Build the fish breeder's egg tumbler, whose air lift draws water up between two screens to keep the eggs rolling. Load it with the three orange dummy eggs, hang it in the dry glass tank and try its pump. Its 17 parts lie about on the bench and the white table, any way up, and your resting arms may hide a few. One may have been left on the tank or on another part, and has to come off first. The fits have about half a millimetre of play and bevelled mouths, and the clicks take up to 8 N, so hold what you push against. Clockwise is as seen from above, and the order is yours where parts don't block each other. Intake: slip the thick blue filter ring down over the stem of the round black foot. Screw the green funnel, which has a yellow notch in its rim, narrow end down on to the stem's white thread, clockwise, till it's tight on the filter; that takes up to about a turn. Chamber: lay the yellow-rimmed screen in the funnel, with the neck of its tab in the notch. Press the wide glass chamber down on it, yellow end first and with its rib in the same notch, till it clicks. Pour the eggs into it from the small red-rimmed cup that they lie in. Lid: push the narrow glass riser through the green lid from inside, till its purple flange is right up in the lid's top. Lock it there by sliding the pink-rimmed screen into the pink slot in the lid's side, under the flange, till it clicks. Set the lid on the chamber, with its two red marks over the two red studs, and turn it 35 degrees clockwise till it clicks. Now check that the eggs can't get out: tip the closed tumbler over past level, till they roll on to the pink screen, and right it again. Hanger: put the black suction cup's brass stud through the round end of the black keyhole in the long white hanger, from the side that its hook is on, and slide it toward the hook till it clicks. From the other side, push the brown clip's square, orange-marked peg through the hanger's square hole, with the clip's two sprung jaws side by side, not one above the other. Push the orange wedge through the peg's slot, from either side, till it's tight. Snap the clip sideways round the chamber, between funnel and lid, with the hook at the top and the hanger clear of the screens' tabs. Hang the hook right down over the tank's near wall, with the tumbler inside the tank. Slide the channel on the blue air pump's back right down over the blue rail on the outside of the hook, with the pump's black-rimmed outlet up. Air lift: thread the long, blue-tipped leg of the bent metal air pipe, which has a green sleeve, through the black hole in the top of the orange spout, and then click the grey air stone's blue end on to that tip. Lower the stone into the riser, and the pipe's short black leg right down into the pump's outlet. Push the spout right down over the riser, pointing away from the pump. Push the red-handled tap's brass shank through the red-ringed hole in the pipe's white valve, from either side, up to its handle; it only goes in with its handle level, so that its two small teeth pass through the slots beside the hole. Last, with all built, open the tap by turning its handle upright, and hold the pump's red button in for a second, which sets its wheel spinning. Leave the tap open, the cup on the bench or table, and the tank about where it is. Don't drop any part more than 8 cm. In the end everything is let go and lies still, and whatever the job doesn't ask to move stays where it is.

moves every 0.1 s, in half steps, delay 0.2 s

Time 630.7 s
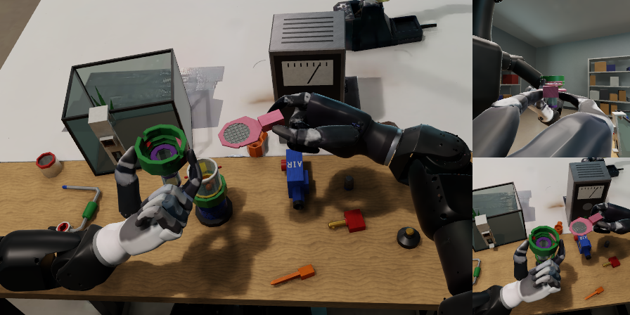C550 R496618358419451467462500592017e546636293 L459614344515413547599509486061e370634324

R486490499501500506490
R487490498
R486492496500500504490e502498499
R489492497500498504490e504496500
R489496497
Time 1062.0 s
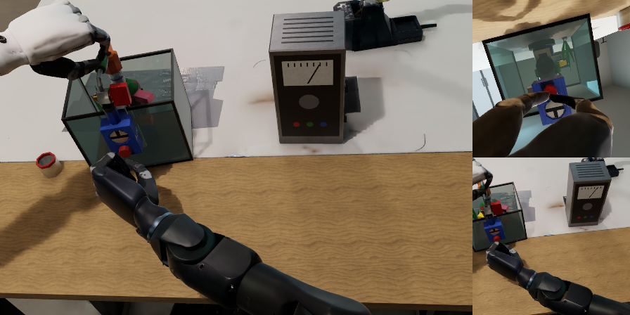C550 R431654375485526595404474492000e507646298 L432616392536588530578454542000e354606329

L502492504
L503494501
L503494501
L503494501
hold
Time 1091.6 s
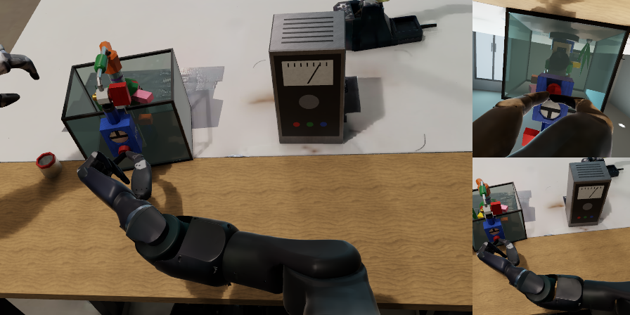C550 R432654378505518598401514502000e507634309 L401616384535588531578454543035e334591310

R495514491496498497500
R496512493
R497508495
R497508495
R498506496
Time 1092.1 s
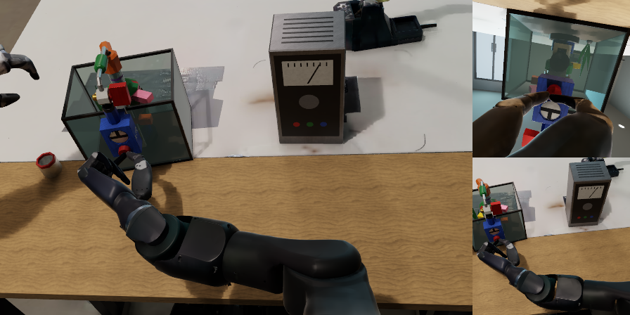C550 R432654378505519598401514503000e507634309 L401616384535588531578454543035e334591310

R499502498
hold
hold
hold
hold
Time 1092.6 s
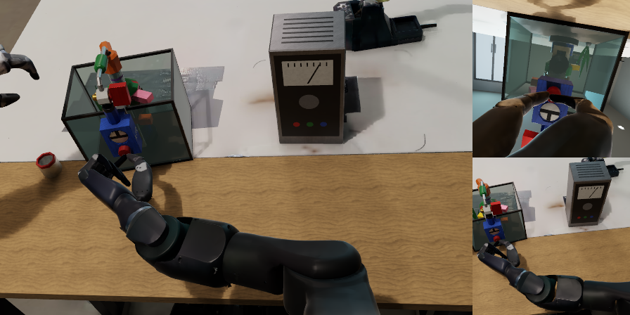C550 R432655378505519598401515502000e507634309 L401616384535588531578454543035e334591310

hold
hold
hold
hold
R499500503
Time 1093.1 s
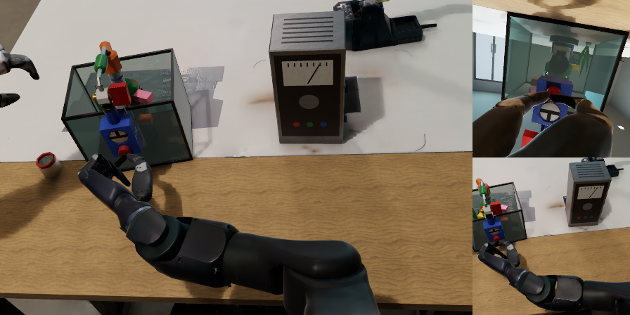C550 R432655378505519598401515502000e507634309 L401616384535588531578454543035e334591310

R500500504
R498498510
R498498513
R499496514
R497494515
R498494513
R497494508
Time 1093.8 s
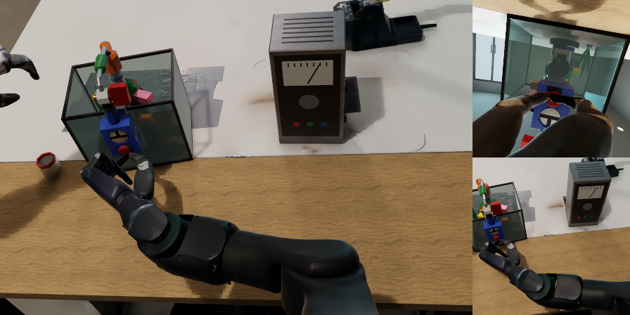C550 R432656380505520598401516502000e506634309 L401616384535588531578454543035e334591310

R498492505
R498492505
R498492505
R498492505
R498492505
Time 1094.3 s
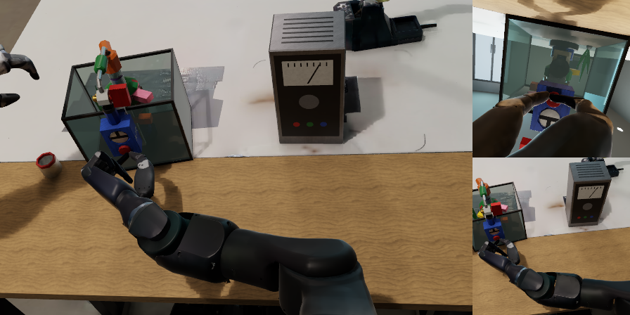C550 R432656381505520598401516502000e505634309 L401616384535588531578454543035e334591310

R499492503
R499492503
R499492503
R499492503
R499494503
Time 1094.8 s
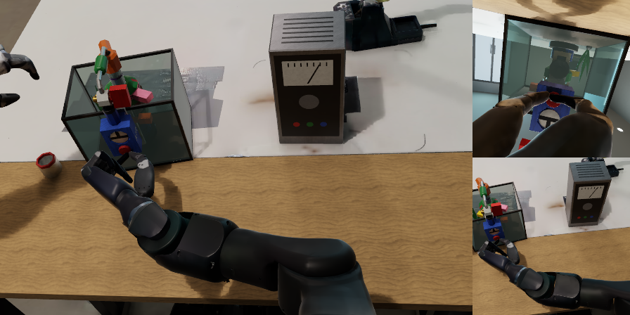C550 R432656381505521598401516502000e505634309 L401616384535588531578454543035e334591310

R499494503
R499494503
R498494501
R499494503
R501494502
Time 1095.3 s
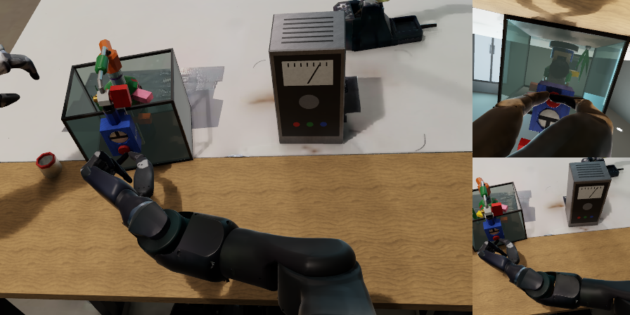C550 R432656381505521598401516501000e505634309 L401616384535588531578454543035e334591310

R498494501
R499494503
R501494502
R501494502
R501494502
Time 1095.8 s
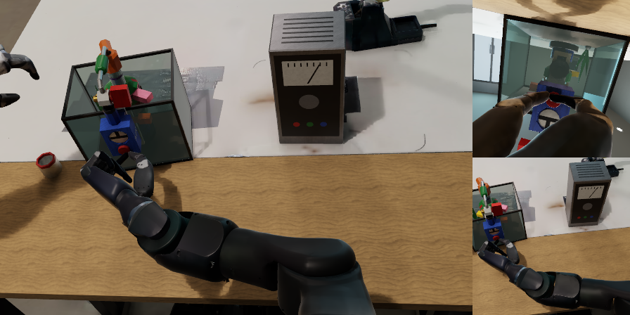C550 R432656381505521598401516501000e505633309 L401616384535588531578454543035e334591310

R501494502
R501494502
R501494502
R501494502 L502502504501500497500
R501494502 L505502509499498494500
R502496504 L510508519496494484496
R502496504 L515512528496492475500
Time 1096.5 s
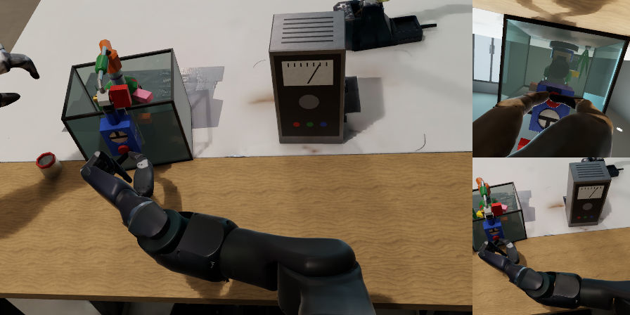C550 R432656381505521598401515501000e505633309 L402616384536588532577453543035e334592310

R501494502 L519518533494492471492
R501494502 L520524534493490470493
R501494502 L522522538492490468491e524536524
R501494502 L521524536492490468493e526536523
R501494502 L520524539494490471491
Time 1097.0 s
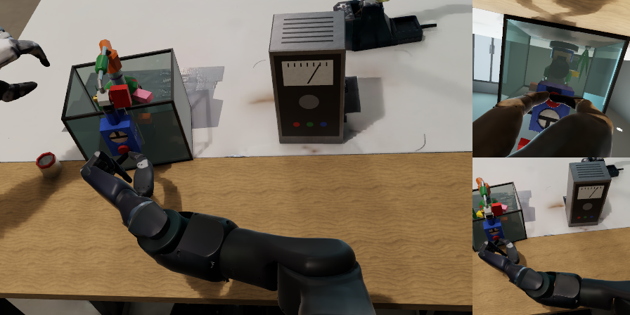C550 R432656381504521598401515501000e505633309 L406617392553578533562438549028e338599314

R502494504 L524520537493490470493
R502496504 L524522537492490468492
R501494502 L523522535492490468495
R501494502 L521524536492490468500
R501494502 L522524538492490468500
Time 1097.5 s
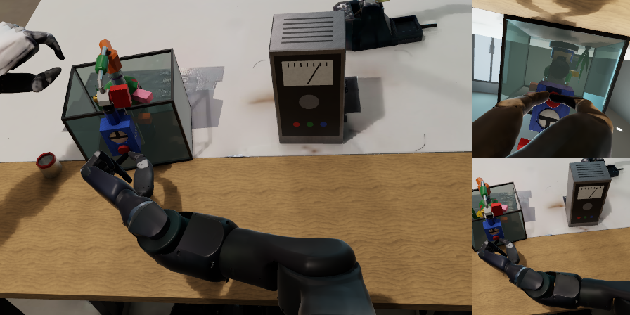C550 R432656381504521598401515501000e505633309 L413621402571562535537426557010e346609320

R501494502 L523522535493490470491
R501494502 L523520526495494473491
R502496504 L517516520496496480500
R502496504 L512516519496494484500
R501494502 L510512515497496486500
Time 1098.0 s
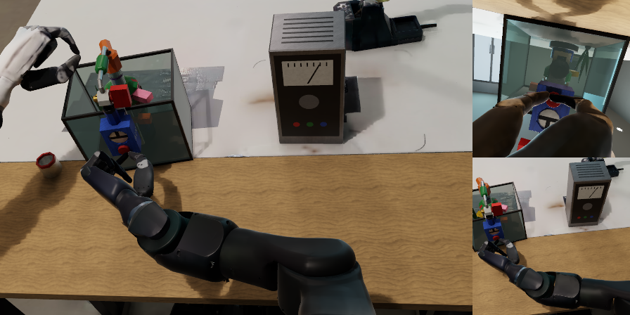C550 R432656381504521598401515501000e505633309 L418624410581546538515423561000e355618324

R501494502 L509510513495496487500
R501494502 L507510512496496488500
R501494502 L506506511499498489500
R501494502 L506508511498498492500
R501494502 L507506510497496490500
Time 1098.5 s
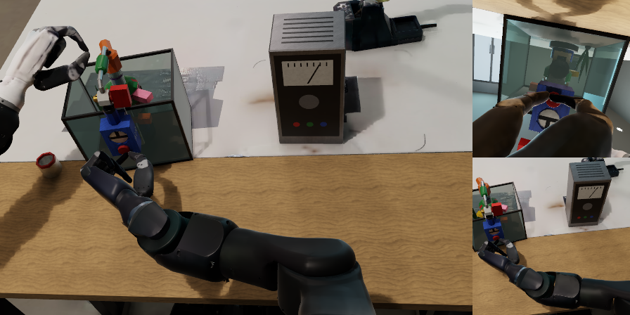C550 R432656381504521598401515501000e505633309 L420626413583538540505423563000e360622326

R501494502 L505504506498498492500
R502494504 L502504504
R502496504 L498504501
R501496502
R501494502
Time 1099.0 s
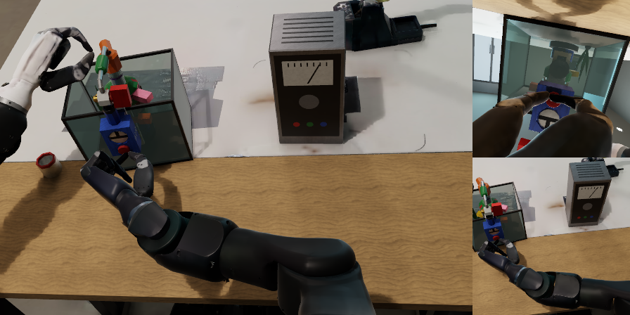C550 R432656381504521598401515501000e505633309 L420627414584536540502423564000e363624327

R501494502
R501494502
R501494502
R501494502
R502494504
R502496504
R502496504
R501494502
R501494502 L503500501
R501494502 L505500502
R501494502 L509502504
R501494502 L513502507
R501494502 L515500508
R501494502 L516496510
R502494504 L513498507
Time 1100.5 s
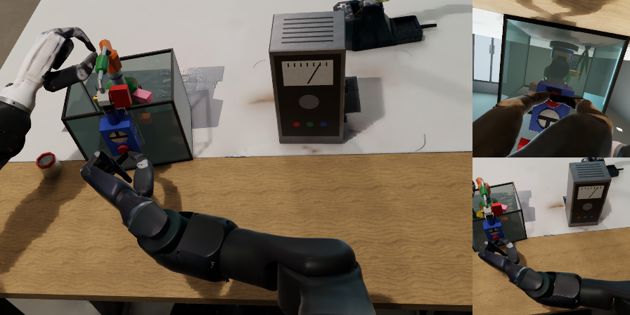C550 R432656381504521598401515501000e505633309 L422627415585534540500424565000e364624327

R502496504 L511496508
R502496504 L511496508
R501494502 L510496506
R501494502 L509496504
R501494502 L507498505
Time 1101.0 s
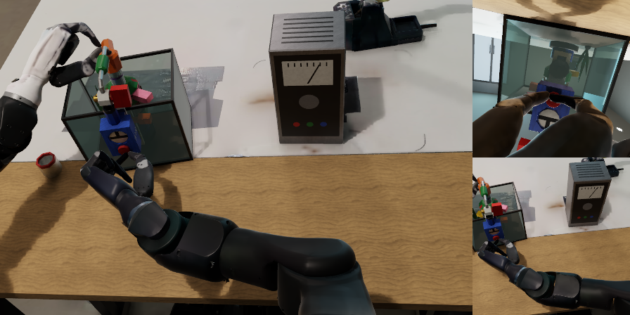C550 R432656381504521598401515501000e505633309 L424626417585534540500424565000e367624329

R501494502 L505500504
R501494502 L504500503
R501496502
R502496504
R502496504 L504500498
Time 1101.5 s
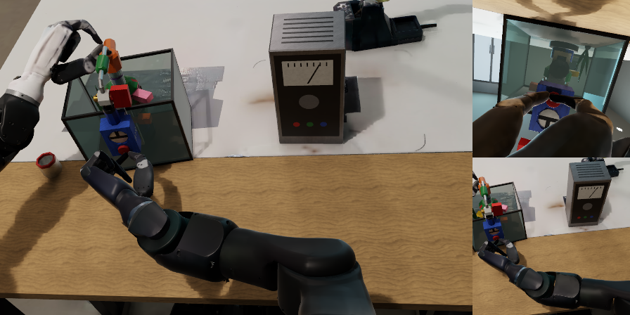C550 R432656381504521598401515501000e505633309 L425626418585534541500423564000e367624329

R501494502
R501494502
R501494502
R501494502
R501494502
R502496504
R502496504
R501494502
R501494502
R501496502
R502496504 L495498498
R501494502 L487498498
R501494502 L474494489
R501494502 L461490482
R501494502 L452492469499496498500
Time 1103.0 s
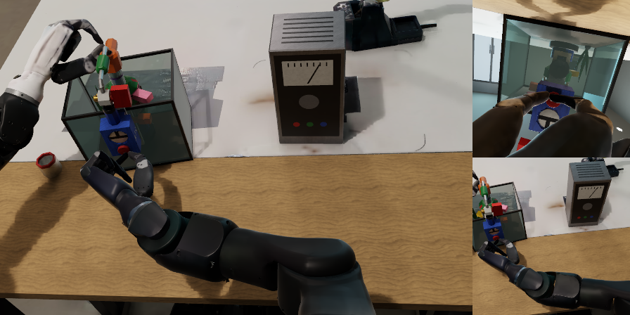C550 R432656381504521598401515501000e505633309 L425625417585534540501423564000e366624329

R502496504 L448494457499494498500
R502496504 L451494442
R501494502 L453492437499494498500
R501494502 L454490434
R501494502 L456492433
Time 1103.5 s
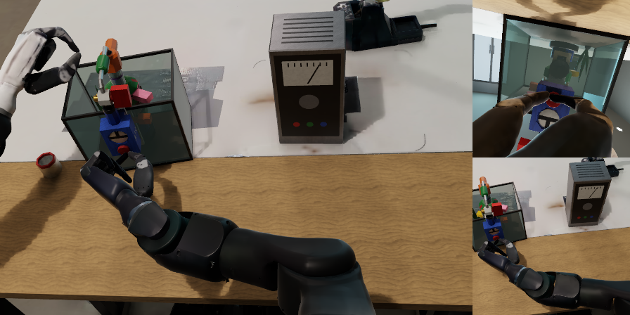C550 R432656381504521598401515501000e505633309 L416621405584534542500423563000e353622320

R502494504 L457494439
R502496504 L460496449
R501496502 L467496459
R501494502 L473498467498498501500
R501494502 L477498474
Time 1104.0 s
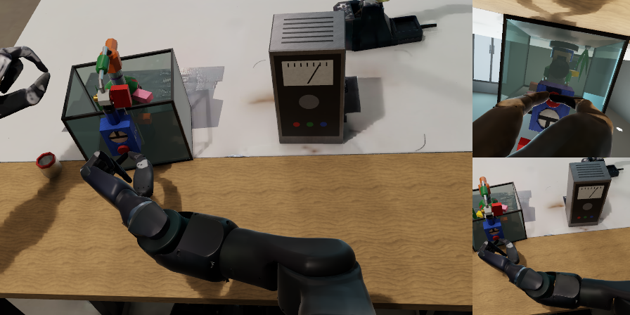C550 R432656381504521598401515501000e505633309 L409618391584534542499423563000e341619309

R501494502 L480498479498500501500
R501496502 L482498482
R502496504 L484498486
R502494504 L487498489
R501494502 L487498489
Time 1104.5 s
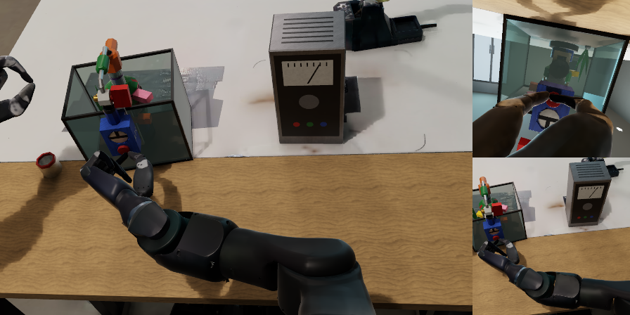C550 R432656381504521598401515501000e505633309 L405617386584535541501423564000e337616304

R501494502 L487498489497498499500
R501494502 L487498489
R502496504 L490500494
R502496504 L492502497
R501494502 L494500501
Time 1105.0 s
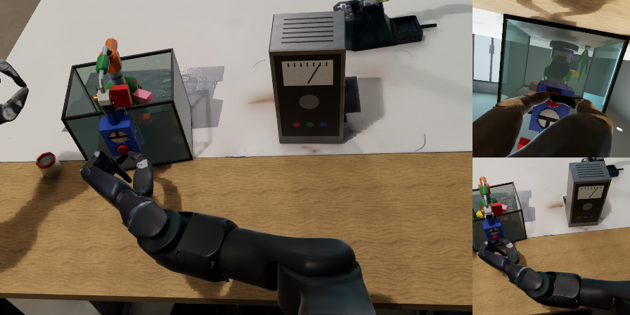C550 R432656381504521598401515501000e505633309 L404617383584536541501424565000e335615302

R501494502 L494500501
R501494502 L492500502
R501496502 L494500501
R502496504 L496500502
R502496504
R501494502
R501494502
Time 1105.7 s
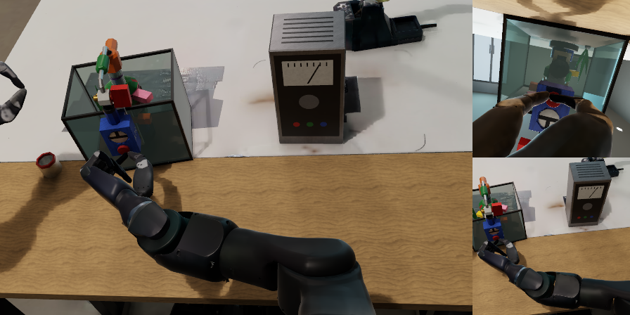C550 R432656381504521598401515501000e505633309 L404617383584535541500424565000e334615302

R501494502
R501496502
R502496504
R501496502
hold
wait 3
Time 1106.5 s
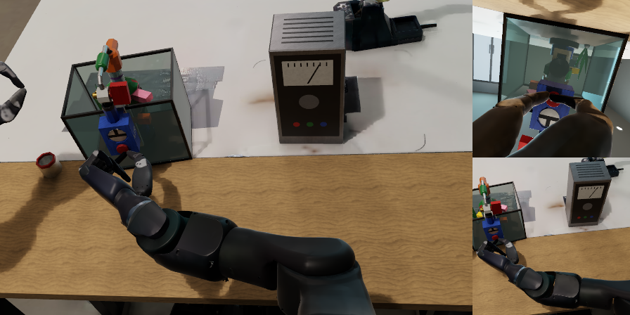C550 R431656381504521598401515501000e505633309 L404617383584535541500424565000e334615302

hold
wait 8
R501500493 L500500500500502500514
R503502485 L498500501500502500512
R514502470497500499514 L500500500500500500519
R524508456493500499506 L499500498500500500515
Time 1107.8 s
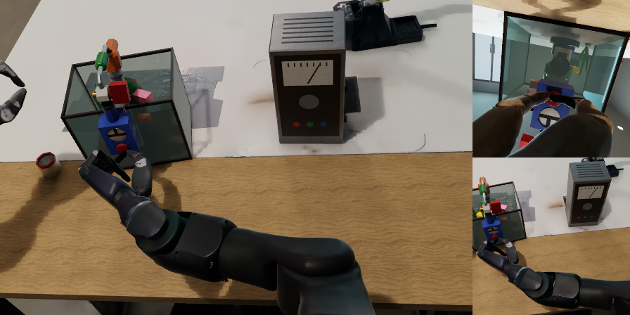C550 R432654380505518598401514502000e507633309 L403617384584535541500424565007e334615302

R546506455490500498500 L499500498500500500520
R562506458490500498500 L500500500500500500515
R558508472490502498506 L500500500500500500508
R559508476490502498510 L500500500500500500512
R562502472490502498508 L500500500500500500512
